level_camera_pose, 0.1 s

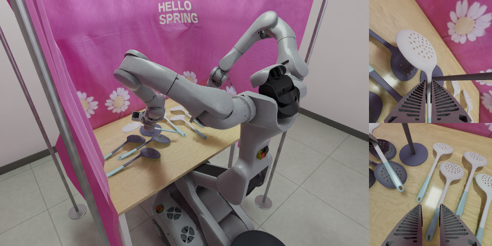R 54 779 1185, -36 91 18, 44 0 90, 43. L -224 780 1106, -26 71 66, 16 -64 75, 10. Camera 897, 0 57 83, 100 0 0
R514695546464591518544500590043 L444695526474571566516436575010

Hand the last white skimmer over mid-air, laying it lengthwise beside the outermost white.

R513693544464592514537501593044 L453694528479570568520435573000
